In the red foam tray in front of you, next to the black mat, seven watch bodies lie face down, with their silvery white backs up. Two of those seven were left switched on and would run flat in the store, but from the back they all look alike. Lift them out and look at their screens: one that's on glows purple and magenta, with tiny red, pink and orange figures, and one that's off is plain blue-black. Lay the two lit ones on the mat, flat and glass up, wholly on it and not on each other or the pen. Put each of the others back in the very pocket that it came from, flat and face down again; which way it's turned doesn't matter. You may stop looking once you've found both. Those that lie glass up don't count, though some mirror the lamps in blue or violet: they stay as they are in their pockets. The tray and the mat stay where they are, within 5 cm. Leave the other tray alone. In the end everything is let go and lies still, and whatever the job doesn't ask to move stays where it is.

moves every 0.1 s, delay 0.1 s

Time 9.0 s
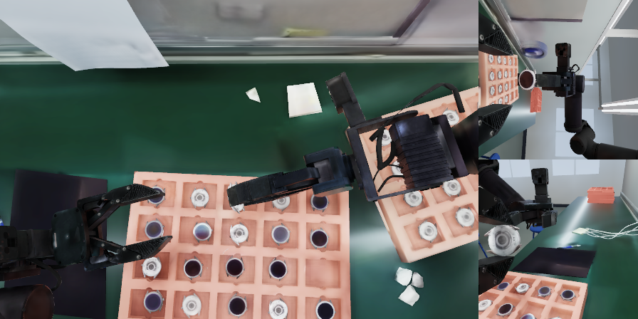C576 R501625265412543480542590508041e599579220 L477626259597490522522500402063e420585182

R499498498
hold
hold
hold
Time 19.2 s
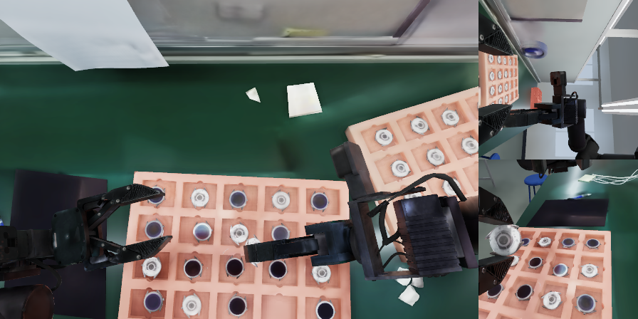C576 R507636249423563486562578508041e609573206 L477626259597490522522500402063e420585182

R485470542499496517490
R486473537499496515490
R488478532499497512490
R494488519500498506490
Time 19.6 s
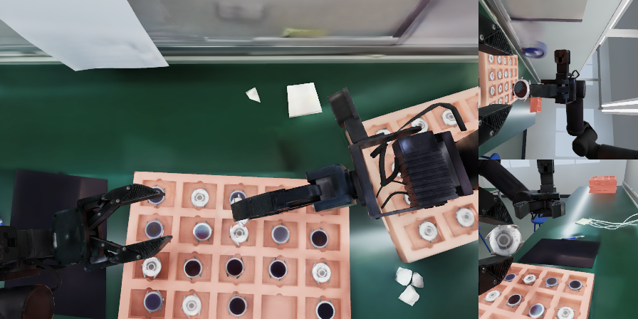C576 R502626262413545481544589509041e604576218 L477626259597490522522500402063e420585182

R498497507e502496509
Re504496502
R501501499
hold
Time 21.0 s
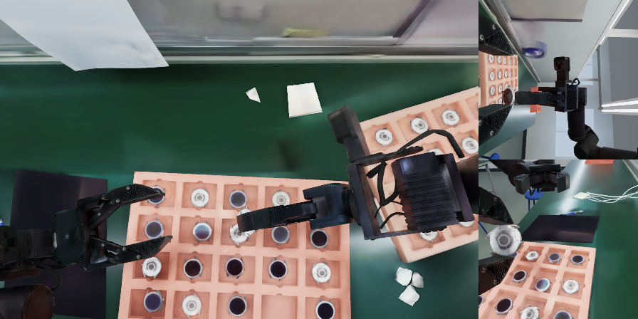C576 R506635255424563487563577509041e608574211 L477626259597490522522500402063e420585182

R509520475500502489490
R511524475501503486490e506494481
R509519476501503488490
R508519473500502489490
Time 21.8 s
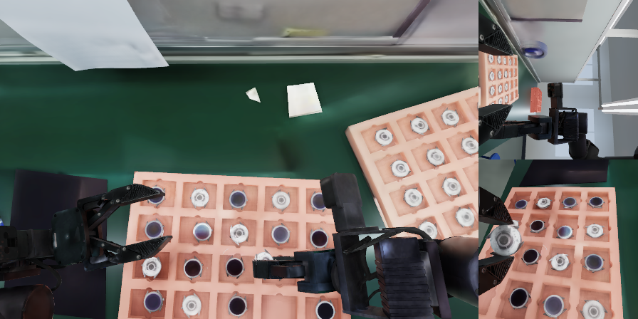C576 R516654237454589498588547505041e610571194 L477626259597490522522500402063e420585182

R506518474500503489490
R505518473500503490490
R509523475501503487490
R505519473500503489490
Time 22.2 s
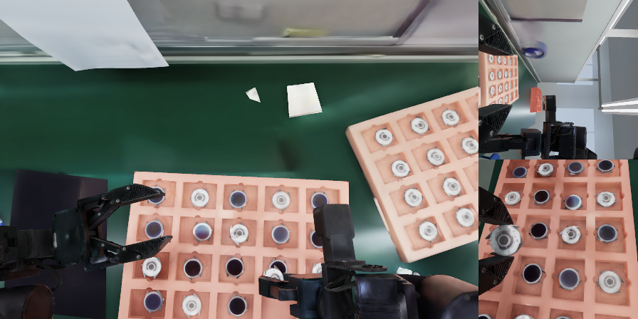C576 R520661230469595501595531502041e607572187 L477626259597490522522500402063e420585182

R506521474500503489490
R509525474500503488490
R507524473500503489490
R506526476500503490490
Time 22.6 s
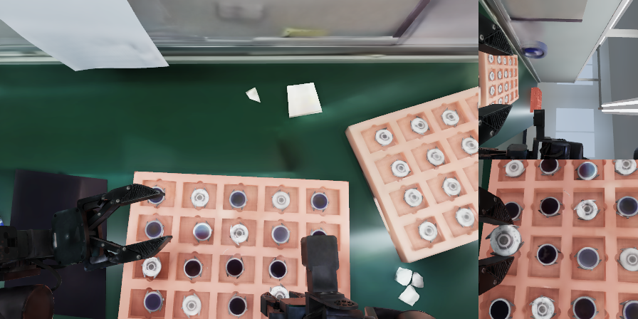C576 R524670221486599504599514498041e601574180 L477626259597490522522500402063e420585182

R506529477500503490490
R507530478500503490490
R503530484499502495490
R500531492
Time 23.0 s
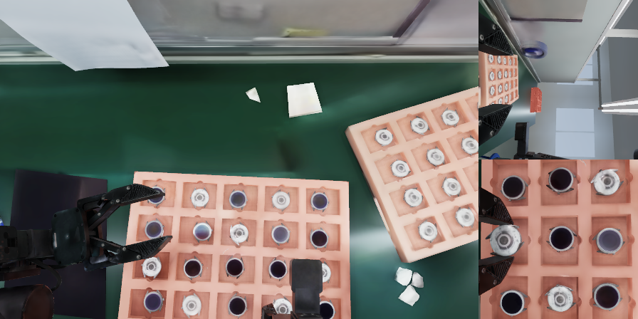C576 R526682214499600506600501494041e594577176 L477626259597490522522500402063e420585182

R502526500
R501521501e488506500
R500516500e489505499
R501513499
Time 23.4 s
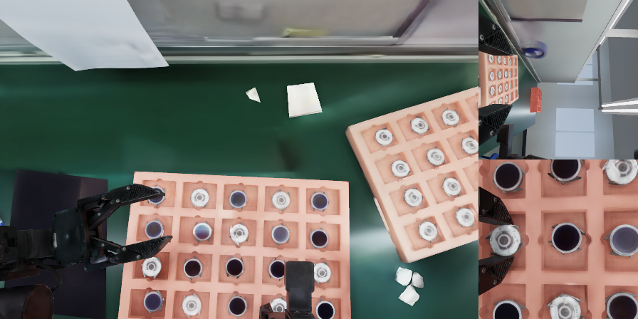C576 R526691213500600505600501494041e589579176 L477626259597490522522500402063e420585182

R502508499500500499514
R501503501500500499507
hold
hold
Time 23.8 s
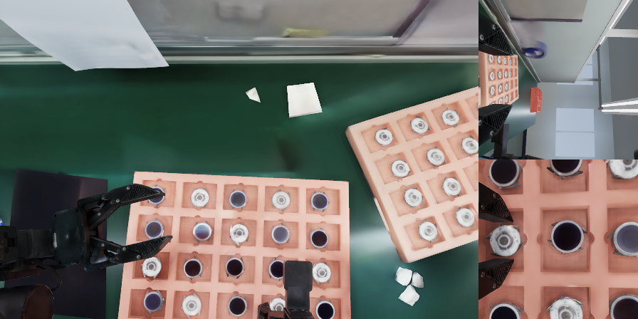C576 R526694213500600505600500494048e588580176 L477626259597490522522500402063e420585182

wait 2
R500490499
R500480499
R494473511
R488471523
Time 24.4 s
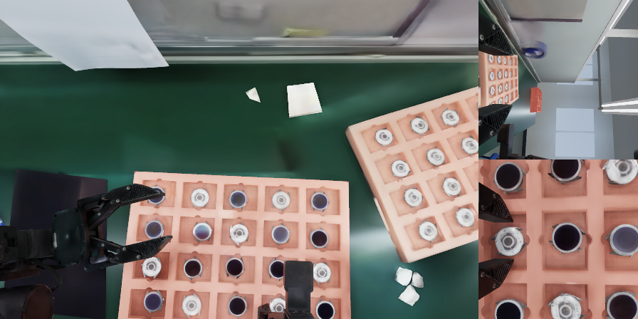C576 R526689213501600504600499494048e588580176 L477626259597490522522500402063e420585182

R483482535
R481494538
R484499536
R484499535
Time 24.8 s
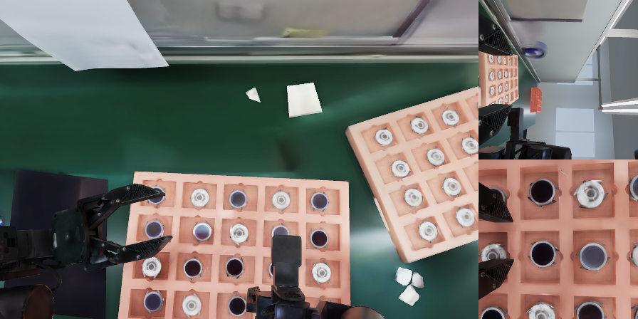C576 R519683226500600504600500494048e584584182 L477626259597490522522500402063e420585182

R484500536
R484500535
R484499535
R485499533
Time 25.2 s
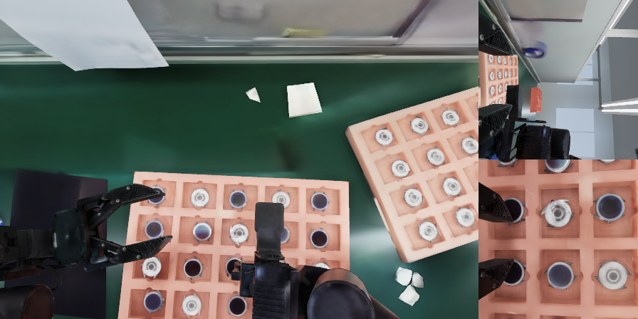C576 R512683239501600504600500494048e576589190 L477626259597490522522500402063e420585182

R487499529
R491500523
R492500518
R494500515
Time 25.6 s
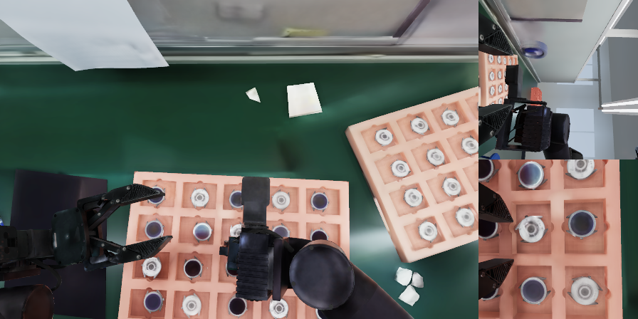C576 R508683248500600505600500494048e571591197 L477626259597490522522500402063e420585182

R495500512e501501515
R497500510e504501515
R499500509
R498500508
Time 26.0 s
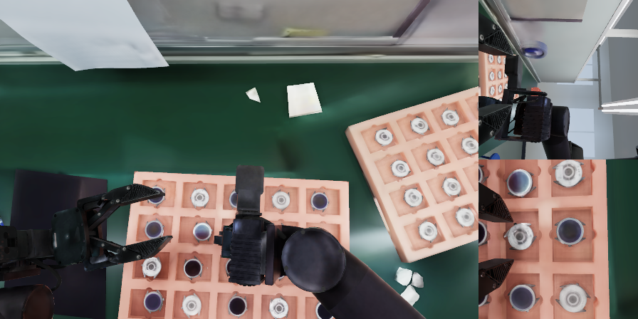C576 R506683251500600505600500494048e570592202 L477626259597490522522500402063e420585182

R497500507
R496500507
R498500505e505499511
R499500503e506499509
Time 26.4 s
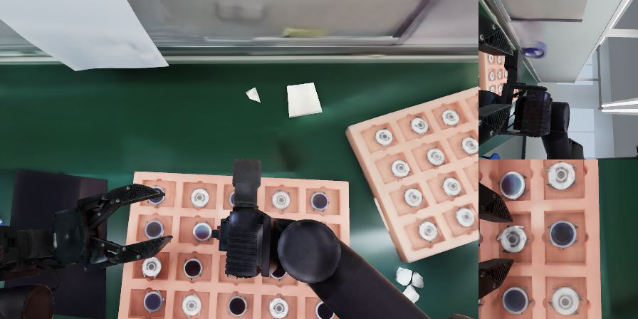C576 R504682254500600505600500494048e569592204 L477626259597490522522500402063e420585182

R503501503
R502501500
hold
hold
hold
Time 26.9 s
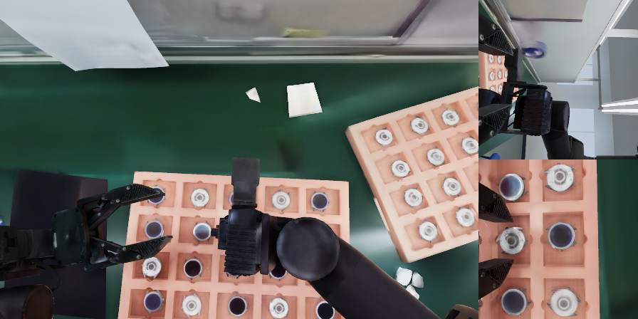C576 R504683254500600505600500494048e570592206 L477626259597490522522500402063e420585182

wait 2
R500506499
R499512498
R499515497
R498515499
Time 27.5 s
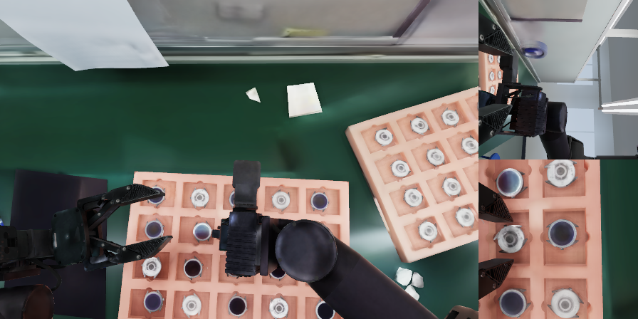C576 R505686254501600505600500494048e570592207 L477626259597490522522500402063e420585182

R499513500e501500509
R499511501e503499510
R501508502
R500505501
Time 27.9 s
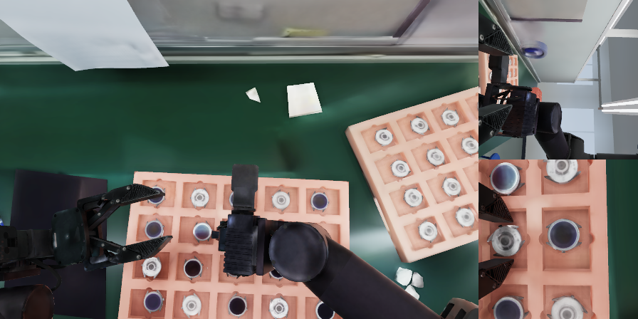C576 R504691254500600505600500494048e569592209 L477626259597490522522500402063e420585182

R500503500
R499502501
R499501501501500500485e503499506
R500501501501500500485e504499505
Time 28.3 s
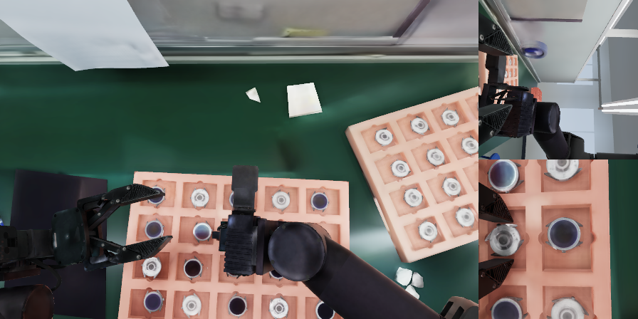C576 R504692253500600505600500493046e569592210 L477626259597490522522500402063e420585182

R501500501500499500489
R500500501500500500492
R500500501500500500492
R500500501500500500492
R500488501
R500475501
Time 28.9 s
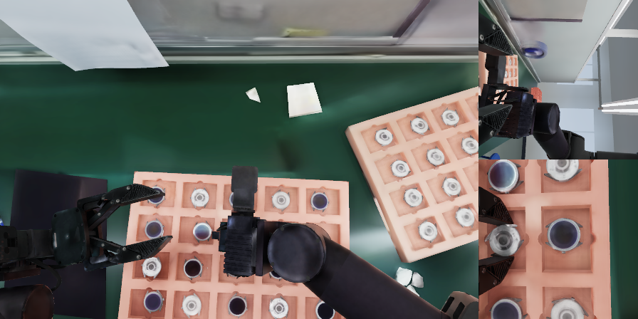C576 R505691254501600505600499494041e572591210 L477626259597490522522500402063e420585182

R498459500500498506490
R497450499499497511490
R500452503498497515490
R499457505498496518490
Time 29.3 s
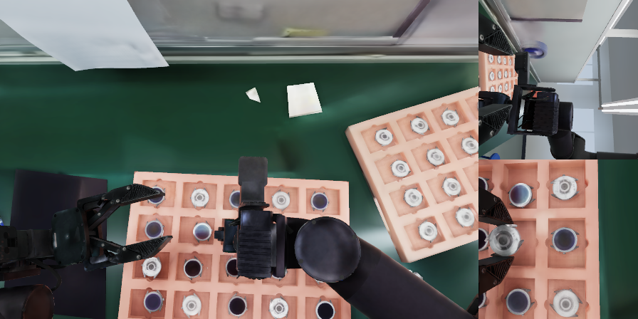C576 R503675253490599503599510497041e579589209 L477626259597490522522500402063e420585182

R502463508499496517490
R501465508499495517490
R501467509499495518490
R502468511499496518490
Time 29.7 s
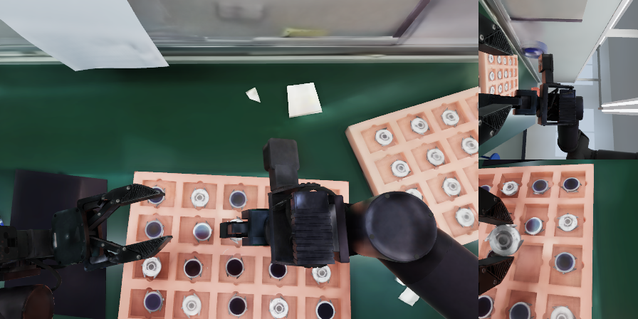C576 R502658255460592498592540503041e593584211 L477626259597490522522500402063e420585182

R503469511498496517490
R502469511498496517490
R502471513499496517490
R502472512499496517490
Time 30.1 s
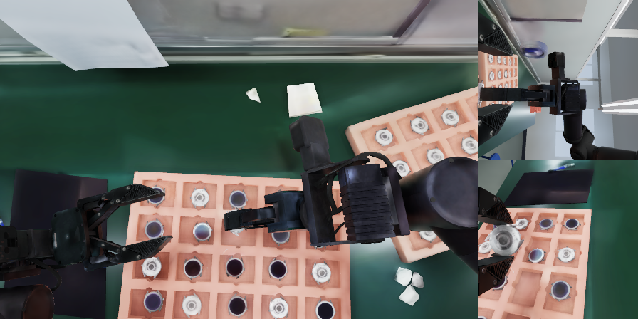C576 R501645258437577492577563507041e602578214 L477626259597490522522500402063e420585182

R502471511498496517490
R502471511498496517490
R501471512498496517490
R501471512498496517490
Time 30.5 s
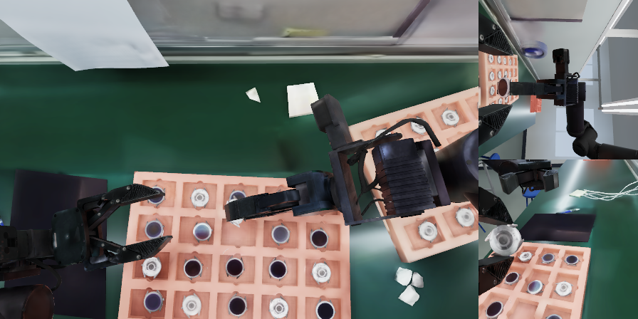C576 R501633262420557484557582509041e605575219 L477626259597490522522500402063e420585182

R501475511499496514490
R500478509499497512490
R499487505499498507490
R500497503
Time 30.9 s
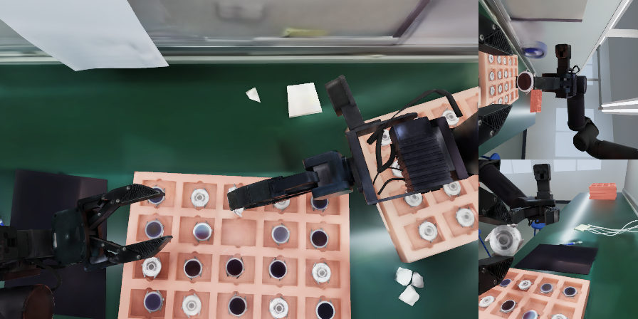C576 R501624265412543480542590509041e604575223 L477626259597490522522500402063e420585182

hold
hold
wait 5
R500505499501501497490
R501510498501502494490
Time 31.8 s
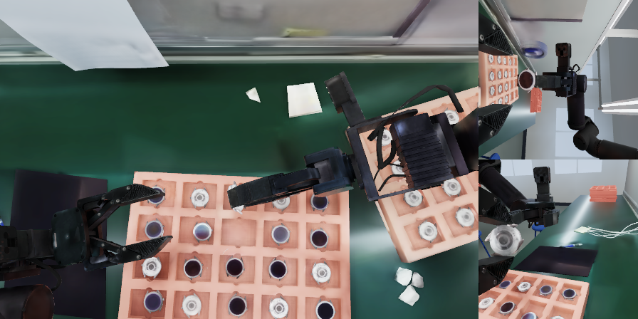C576 R501625265413545480544589510041e604575223 L477626259597490522522500402063e420585182

R500516494501503489490
R501523493502504485490
R500526490502504484490
R501528489502504483490
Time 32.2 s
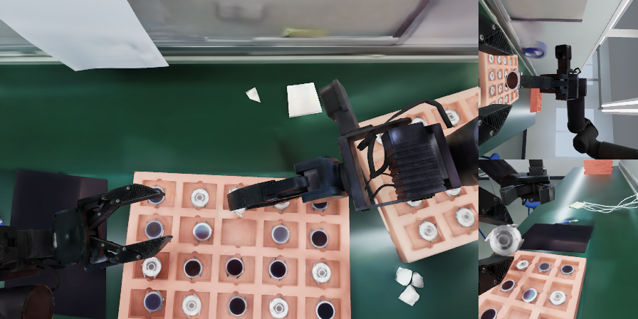C576 R502634264423562487562578509041e604576220 L477626259597490522522500402063e420585182

R500527489502504483490
R498526489501504483490
R497526489501504483490
R497527489502504483490
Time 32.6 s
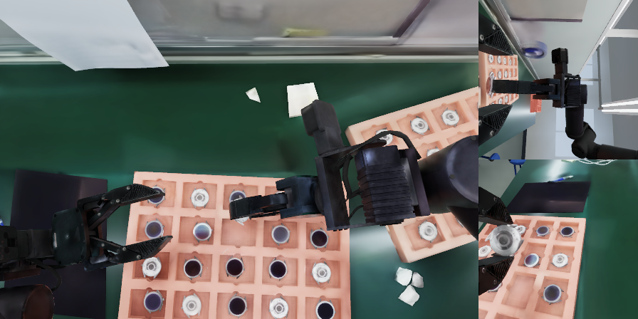C576 R503647261442581494581558507041e601579216 L477626259597490522522500402063e420585182

R498527489502505483490
R497527488501505483490
R497528488501504483490
R497530489502504482490
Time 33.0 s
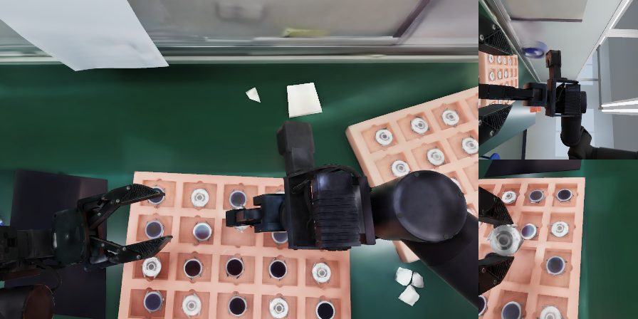C576 R504657259463593500593537503041e594583212 L477626259597490522522500402063e420585182

R498532489502505482490
R497533487501505483490
R498535488500504485490
R498536490500503487490
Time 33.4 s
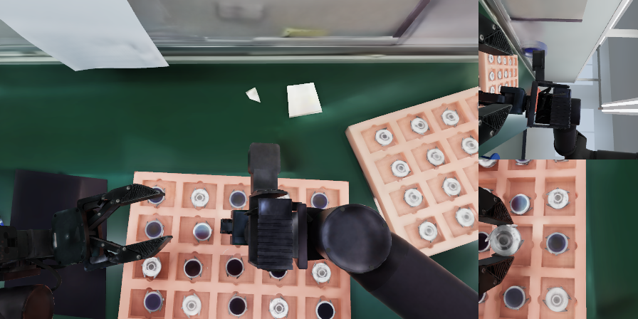C576 R504673256491600505600509496041e581589210 L477626259597490522522500402063e420585182

R499528493501503490490
R499525496500501496490
R500528498
R503525500
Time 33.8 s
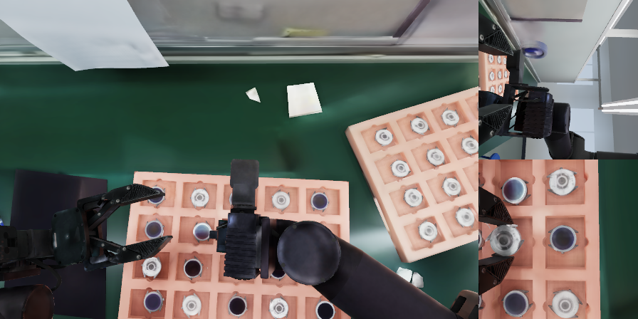C576 R504683254499600505600501495041e574591210 L477626259597490522522500402063e420585182

R501519500
R500514500
R501512501
R501507501500501499514e500499507
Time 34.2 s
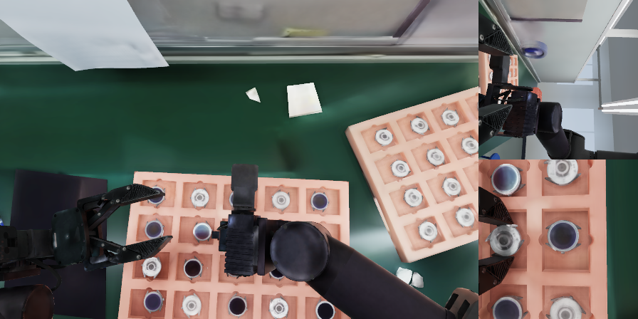C576 R504691254500600505600501495041e572591212 L477626259597490522522500402063e420585182

R501502501500501499507e502499506
hold
R502501500
R502501499
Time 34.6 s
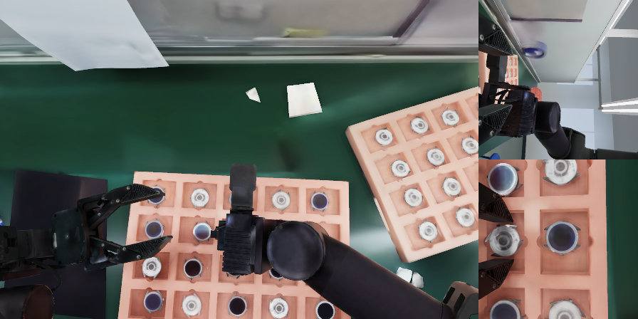C576 R504692254500600505600500494048e571591213 L477626259597490522522500402063e420585182

R502501500
R502487500
R501474500
R509475508
R520482516
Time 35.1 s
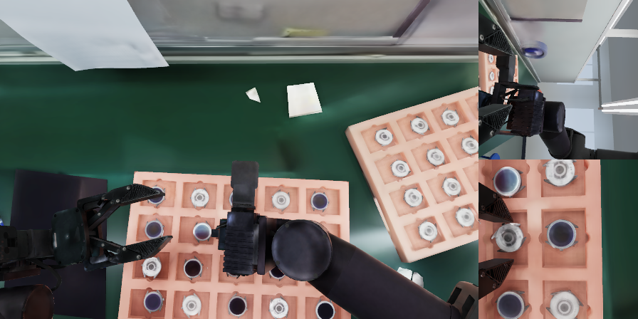C576 R505685255500600505600500494048e575590213 L477626259597490522522500402063e420585182

R527486521
R527491524
R528497524
R527499523
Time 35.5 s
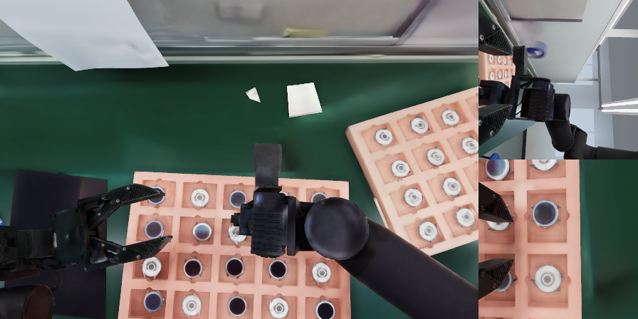C576 R516681262500600505600500494048e582588216 L477626259597490522522500402063e420585182

R522500519
R518500515
R515500512
R512500510
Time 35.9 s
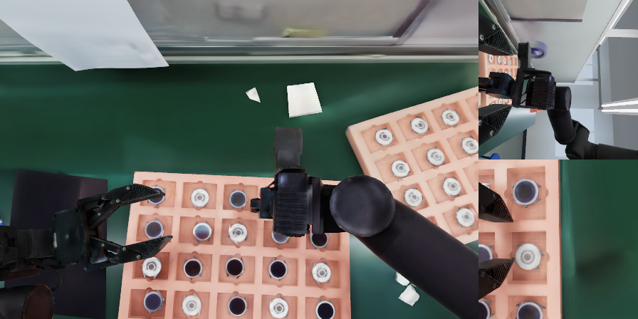C576 R523681268500600505600500494048e586586219 L477626259597490522522500402063e420585182

R510500508
R508500506
R507500506
R506500505
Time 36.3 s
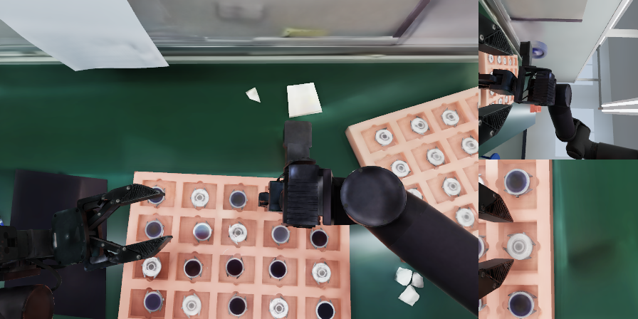C576 R527681271501600505600500494048e588585220 L477626259597490522522500402063e420585182

R507500506
R507500505
R504500504
R501500502
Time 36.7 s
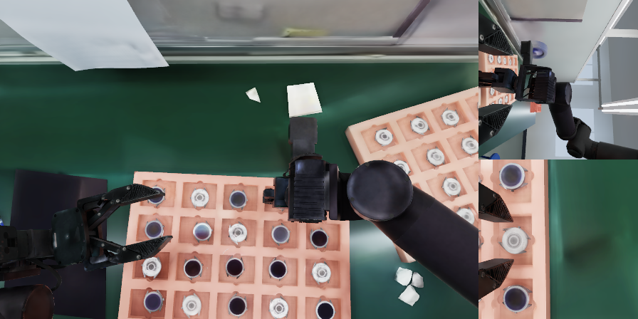C576 R529681273501600505600500494048e589585221 L477626259597490522522500402063e420585182

hold
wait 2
R500506500
R499512500
R499515499
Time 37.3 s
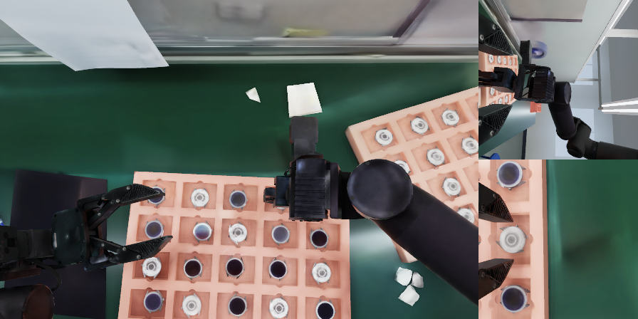C576 R530683273500600505600500494048e588585221 L477626259597490522522500402063e420585182

R498516499
R499514500
R500511500
R500507501
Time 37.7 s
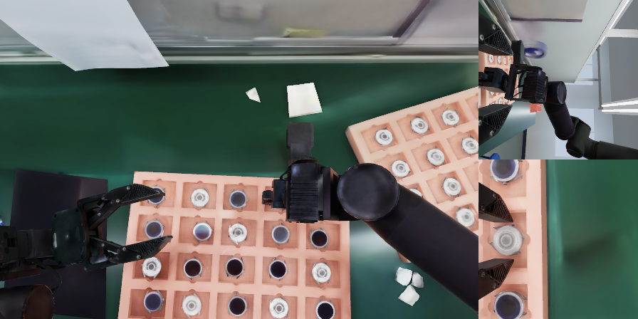C576 R529689273500600505600500494048e586585222 L477626259597490522522500402063e420585182

R500505500
R499504500
R499503500
R499502501501499500485
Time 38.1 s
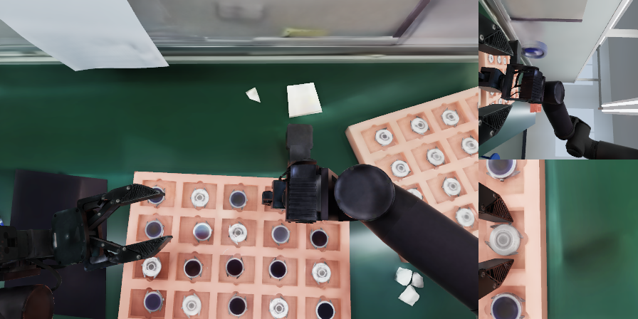C576 R529691273500600505600500494048e585586222 L477626259597490522522500402063e420585182

R499501501501499500485
R500500500500500500489
R500500500500500500492
R500500500500500500492
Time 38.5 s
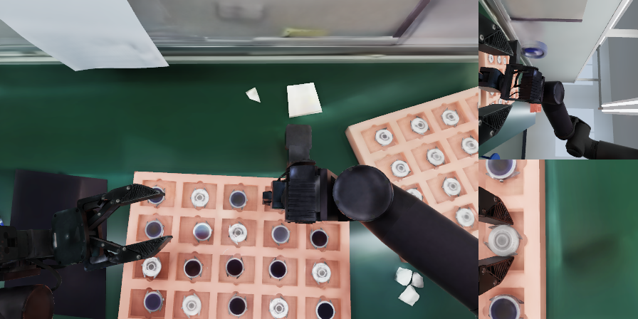C576 R529691273500600505600500495041e586585222 L477626259597490522522500402063e420585182

R500500500500500500492
R500488500
R500476500
R499460500500499506490
R499451499499497511490
R499452501499496514490
